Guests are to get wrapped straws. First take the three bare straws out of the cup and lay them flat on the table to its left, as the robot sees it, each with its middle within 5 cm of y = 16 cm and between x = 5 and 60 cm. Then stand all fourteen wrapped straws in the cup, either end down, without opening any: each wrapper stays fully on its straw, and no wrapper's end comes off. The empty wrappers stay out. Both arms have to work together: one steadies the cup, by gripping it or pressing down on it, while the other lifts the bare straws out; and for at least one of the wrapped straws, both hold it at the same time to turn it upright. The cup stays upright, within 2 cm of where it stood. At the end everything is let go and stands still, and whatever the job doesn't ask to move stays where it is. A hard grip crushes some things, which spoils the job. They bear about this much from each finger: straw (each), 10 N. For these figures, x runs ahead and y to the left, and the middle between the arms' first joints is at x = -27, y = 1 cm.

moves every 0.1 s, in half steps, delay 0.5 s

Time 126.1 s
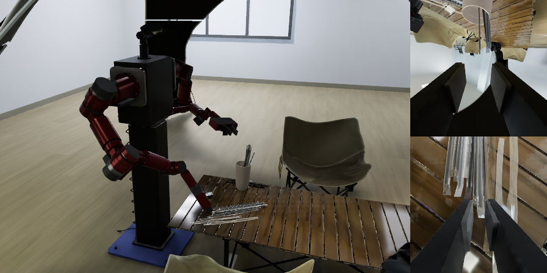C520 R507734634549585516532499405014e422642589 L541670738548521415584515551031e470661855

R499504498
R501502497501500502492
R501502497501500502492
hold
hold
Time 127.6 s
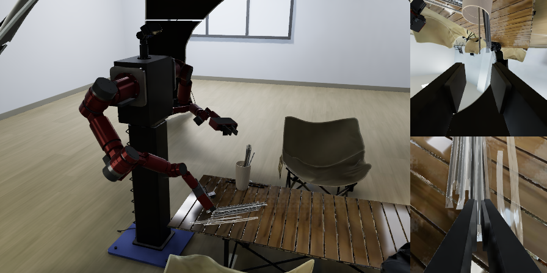C520 R509728635550584521522511403005e420642588 L541670738548521415584515551031e470661855

hold
hold
hold
R502484512510508505500
R505468524521514511500
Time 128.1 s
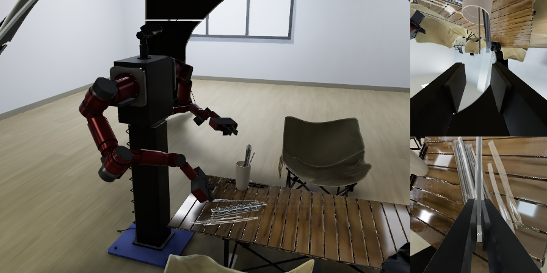C520 R507718634550583525502528404004e416640583 L541670738548521415584515551031e470661855

R509430548544530520500
R512400568561544527500
R516386577566548529500
R515380582572552533500
R516378584574552533500e499524522
R515382580571550531500e494536530
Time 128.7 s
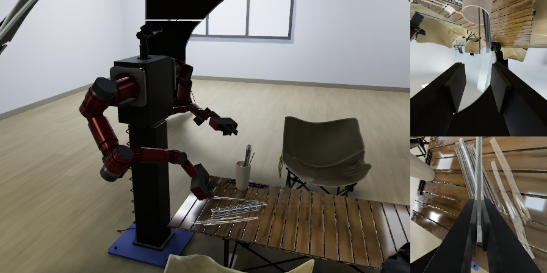C520 R508707642545581537480550416004e417639583 L541670738548521415584515551031e470661855

R518386585570550534500
R525390585566550533500
R537400584557550532500
R548408585553550534500
R564416587544548533500e561522618
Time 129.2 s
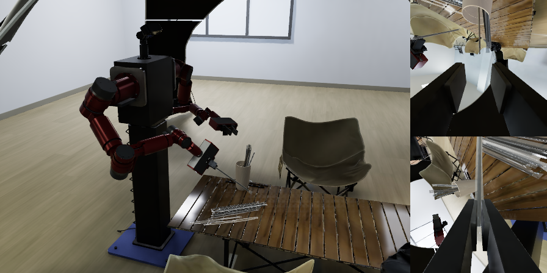C520 R512675663548560564431571485004e420642588 L541670738548521415584515551031e470661855

R576426589537546536500e579500633
R588428595531544538500
R598432592526542537500
R583462576520534531500
R564490564513526525500e544444597
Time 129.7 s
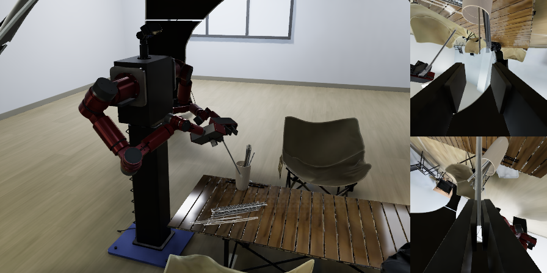C520 R526652683563548561423536552004e430645608 L541670738548521415584515551031e470661855

R537542537506516515500e508486567
R511582524502504506500
R502614506498502505500
R499618503496500506500
R498610501
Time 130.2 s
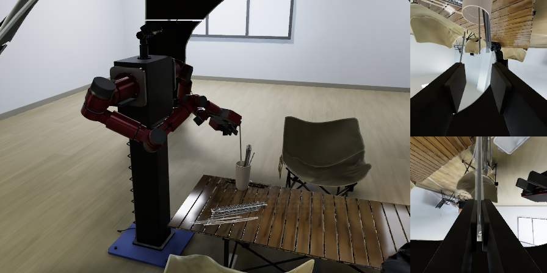C520 R548644701567556548440502580004e445638634 L541670738548521415584515551031e470661855

R498598501497500503500
R498578501
R496556501
R498536501
R498522501498500501500
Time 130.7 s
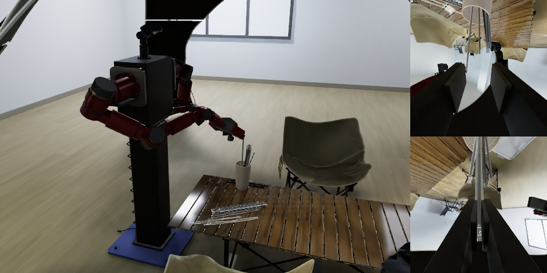C520 R549671703566559547441501581004e442640642 L541670738548521415584515551031e470661855

R498510501
hold
hold
hold
hold
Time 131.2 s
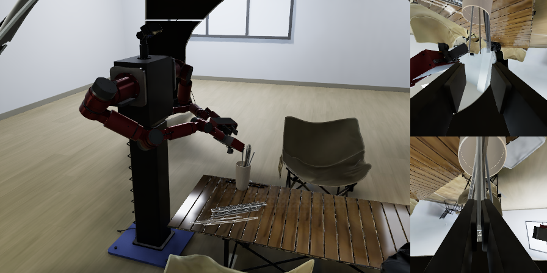C520 R549683703565561546441502581004e440642644 L541670738548521415584515551031e470661855

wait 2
R500500500500500500510
R497500499500500500510
R477492485
R459484470
R444490446488484496500
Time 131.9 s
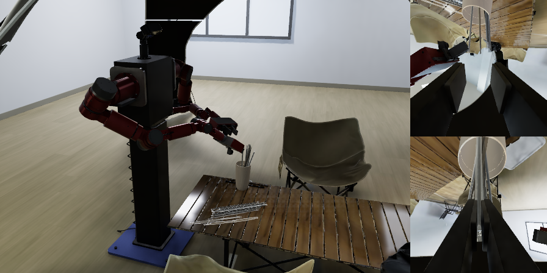C520 R549683703565561546441502581004e439643643 L541670738548521415584515551031e470661855

R433498429477468489500
R428508409460446478500
R420524393445426473500
R427530382440422471500
R429532383440422469500e473480393
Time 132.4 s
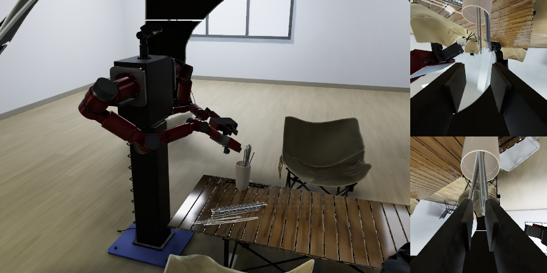C520 R539680696562562548434509574014e435647631 L541670738548521415584515551031e470661855

R439540392440422469500e474480418
R446548405442422470500
R457560413440422471500
R466570419440422471500
R474580429438418472500
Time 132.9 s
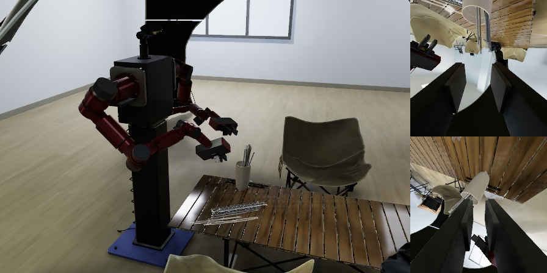C520 R520686672545573551413549507014e429647607 L541670738548521415584515551031e470661855

R481588437438420472500
R483590442440420471500e487510499
R483594442438418472500e479516501
R482588458452436479500
R487584464462450484500
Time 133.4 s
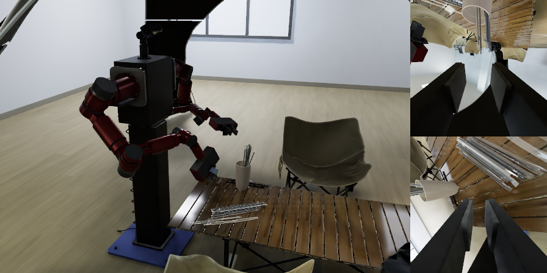C520 R508706649534588532467543416014e425643593 L541670738548521415584515551031e470661855

R491556480480474492500
R493526494496496500500
R498508501
hold
hold
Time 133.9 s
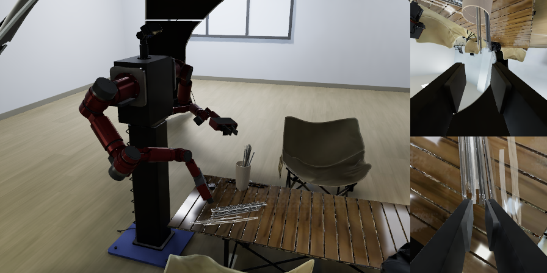C520 R506727637541590514528502404014e422644592 L541670738548521415584515551031e470661855

hold
R505504502500500496500
R512510504502500493500
R527522509505500483500
R542530515507502474500
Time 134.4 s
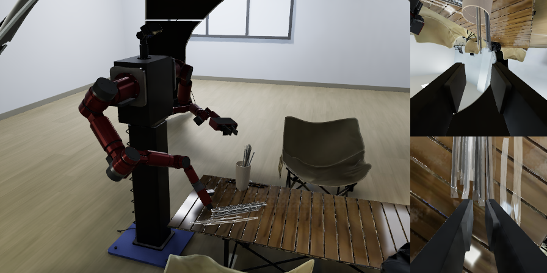C520 R505730636541590513530500405014e421646594 L541670738548521415584515551031e470661855

R524538513505502485500
R512536510502500495500
R508522505
R501512502
R500506500
R501504497
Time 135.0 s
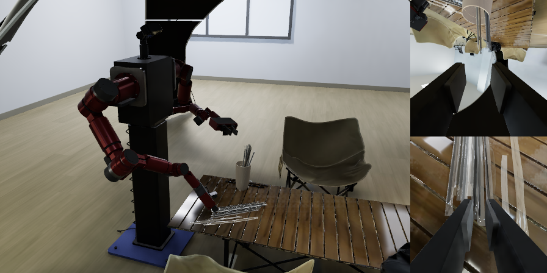C520 R513737639554582516529499404014e419650598 L541670738548521415584515551031e470661855

R500502496500500500492
R501500497500500500492
hold
hold
R499490498
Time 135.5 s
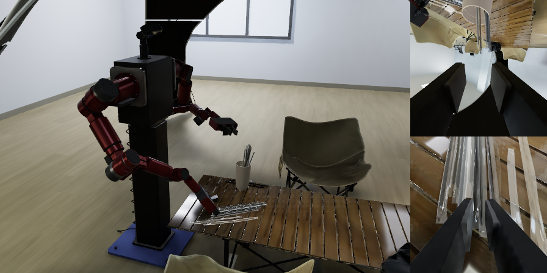C520 R514740639555582517529500404010e419652601 L541670738548521415584515551031e470661855

R499482498
R499460498504506500500
R499442498510510503500
R494426496526526507500
R492416495540542511500
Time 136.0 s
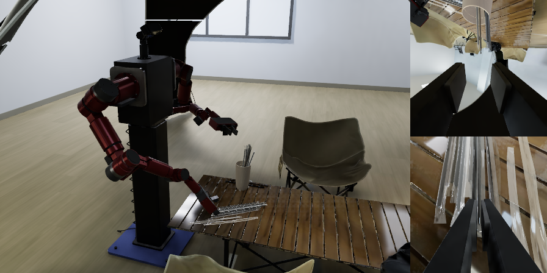C520 R514738639555582517529500404004e419651599 L541670738548521415584515551031e470661855

R493436494531534508500
R494458496521522505500
R496480500512510504500
R499496498
Re498506505
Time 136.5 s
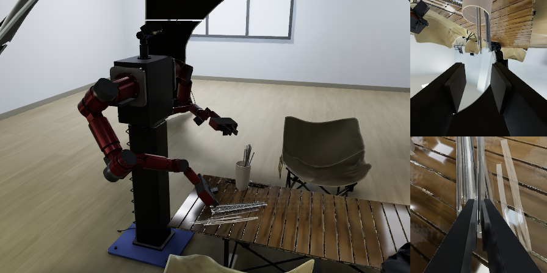C520 R512723639554582521509519402004e417649594 L541670738548521415584515551031e470661855

Re496506506
hold
hold
hold
hold
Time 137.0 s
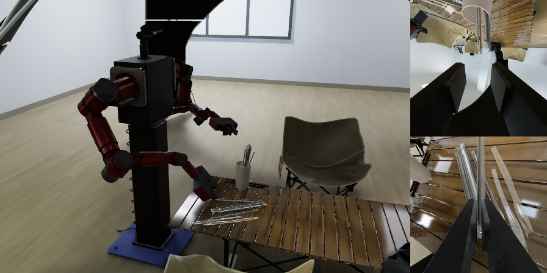C520 R512717638553581524499528404004e414648591 L541670738548521415584515551031e470661855

R506482511510508505500
R511466524521514509500
R524428547546530519500
R534398564564544530500
R543380576572546533500
R544376578574548533500
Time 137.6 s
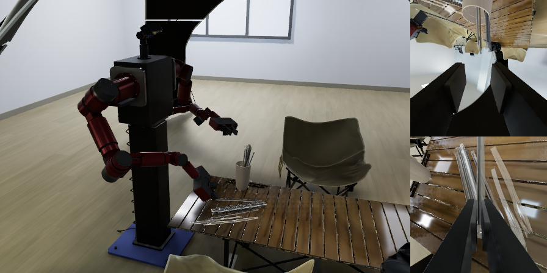C520 R512715640552581526495534406004e416648592 L541670738548521415584515551031e470661855

R544372578576550534500e532506540
R541376577576550534500e524514547
R541378583577550536500
R540382579574548534500
R544386586564550536500
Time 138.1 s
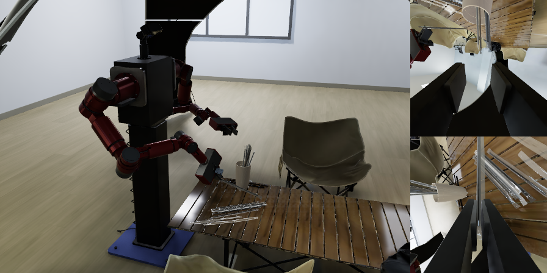C520 R520691656546572552450569447004e423646596 L541670738548521415584515551031e470661855

R547396592554550542500
R554406601541550547500
R559418608530548553500e583444627
R553442604522538547500e575430624
R546464596518532542500
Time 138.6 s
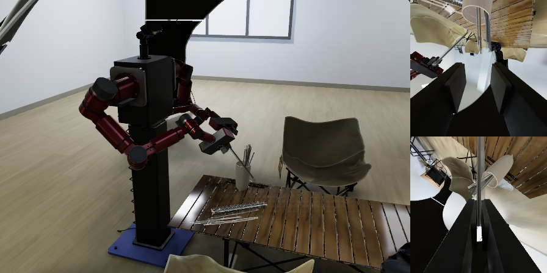C520 R532659676556547568421553529004e432646610 L541670738548521415584515551031e470661855

R528524560508520527500
R514572531500508513500
R502606512500502511500
R498618505498500507500
R496614501498500507500
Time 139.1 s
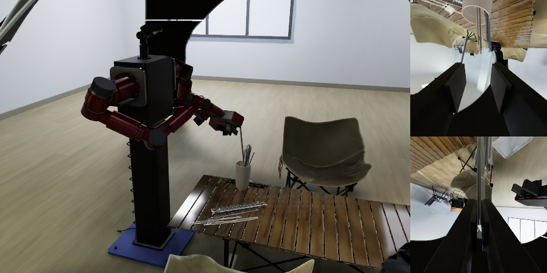C520 R547643700560558555431502572004e446638633 L541670738548521415584515551031e470661855

R496606501
R496580501
R494560502500500504500
R499538503
R499522503
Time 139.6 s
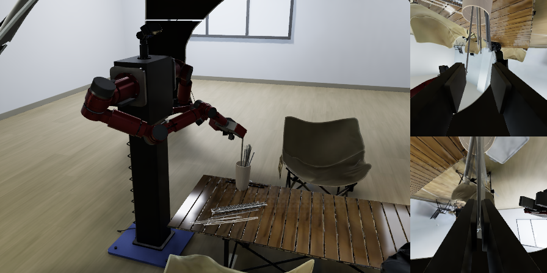C520 R549671704557562553433497574004e446637643 L541670738548521415584515551031e470661855

R498510501498500501510
R496504500498500501510
R479494482
R462486465
R451496443484488491500e466544436
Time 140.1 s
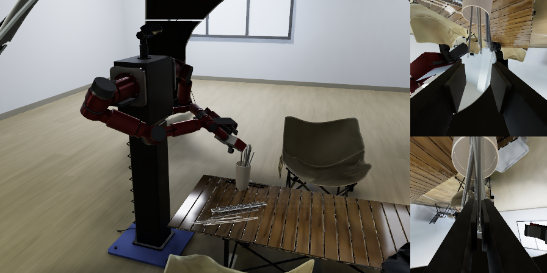C520 R548682704556563553434496575004e443639644 L541670738548521415584515551031e470661855

R447504436468476482500e466538431
R446526422445462471500
R445538416429450462500
R445546414424446462500
R444548412422442461500
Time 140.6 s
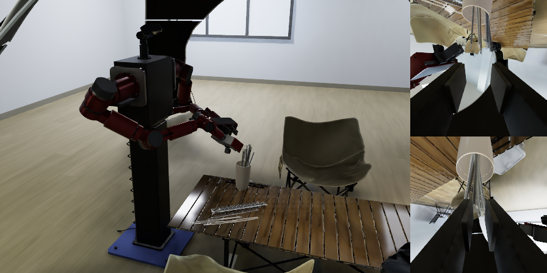C520 R541680698556565552430503572014e439645637 L541670738548521415584515551031e470661855

R449554414426438466500e453514426
R450562416428434471500e455504425
R456564420433430480500
R460570419432426484500
R468572418432420489500
